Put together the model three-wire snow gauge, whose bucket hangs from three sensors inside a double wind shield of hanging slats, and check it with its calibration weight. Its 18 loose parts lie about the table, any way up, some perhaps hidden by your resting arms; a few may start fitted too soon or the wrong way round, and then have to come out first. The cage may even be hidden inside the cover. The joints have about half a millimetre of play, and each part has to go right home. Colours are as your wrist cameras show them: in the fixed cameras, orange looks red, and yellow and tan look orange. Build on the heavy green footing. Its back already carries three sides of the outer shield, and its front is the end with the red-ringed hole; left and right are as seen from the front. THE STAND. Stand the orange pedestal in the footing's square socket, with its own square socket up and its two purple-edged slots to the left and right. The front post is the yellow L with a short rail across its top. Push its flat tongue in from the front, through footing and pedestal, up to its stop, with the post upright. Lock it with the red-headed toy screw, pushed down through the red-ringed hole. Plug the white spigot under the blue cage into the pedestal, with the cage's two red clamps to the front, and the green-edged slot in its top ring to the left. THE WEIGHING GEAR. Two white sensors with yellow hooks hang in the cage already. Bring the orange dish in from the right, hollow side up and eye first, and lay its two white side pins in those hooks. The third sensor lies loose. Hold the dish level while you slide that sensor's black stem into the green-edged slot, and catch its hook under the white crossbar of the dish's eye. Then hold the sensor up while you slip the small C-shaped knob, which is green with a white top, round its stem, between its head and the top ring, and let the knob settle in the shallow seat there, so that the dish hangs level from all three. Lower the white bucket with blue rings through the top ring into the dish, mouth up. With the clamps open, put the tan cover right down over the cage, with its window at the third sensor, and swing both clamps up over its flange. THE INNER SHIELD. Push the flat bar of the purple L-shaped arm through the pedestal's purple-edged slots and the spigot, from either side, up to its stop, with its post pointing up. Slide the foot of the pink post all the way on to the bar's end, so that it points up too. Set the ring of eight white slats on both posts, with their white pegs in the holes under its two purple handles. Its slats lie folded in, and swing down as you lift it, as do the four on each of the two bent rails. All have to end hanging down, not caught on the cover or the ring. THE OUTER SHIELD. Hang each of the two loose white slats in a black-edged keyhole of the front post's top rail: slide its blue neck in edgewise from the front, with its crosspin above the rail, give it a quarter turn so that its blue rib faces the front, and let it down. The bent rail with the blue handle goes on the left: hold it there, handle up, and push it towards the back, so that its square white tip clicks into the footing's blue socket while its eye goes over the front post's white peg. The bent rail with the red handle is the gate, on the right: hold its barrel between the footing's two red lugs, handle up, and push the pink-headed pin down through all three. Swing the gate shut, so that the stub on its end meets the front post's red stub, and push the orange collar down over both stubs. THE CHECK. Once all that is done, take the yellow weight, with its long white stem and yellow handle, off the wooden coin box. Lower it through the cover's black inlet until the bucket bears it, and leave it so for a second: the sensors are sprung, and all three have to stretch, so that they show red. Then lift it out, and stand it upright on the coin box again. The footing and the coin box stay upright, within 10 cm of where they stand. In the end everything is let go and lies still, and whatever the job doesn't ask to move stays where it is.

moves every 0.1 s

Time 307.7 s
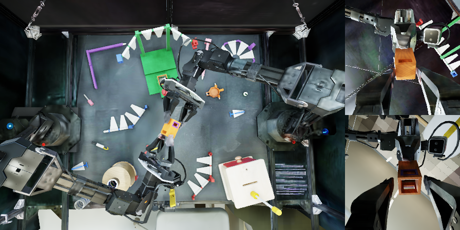C584 R498651259460503408573561470045 L498651253541499591443578526031

R510500513503499500500
R513500511506498501500
R515498510508497501500
R513495508507498502500
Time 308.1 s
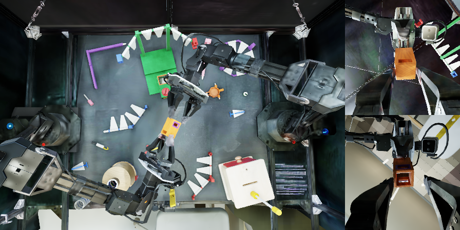C584 R501652263462508408574562474045 L498651253541500591443578526032

R514494501509497503500
R514495494512496503500
R515495490514496503500
R512496491511497502500
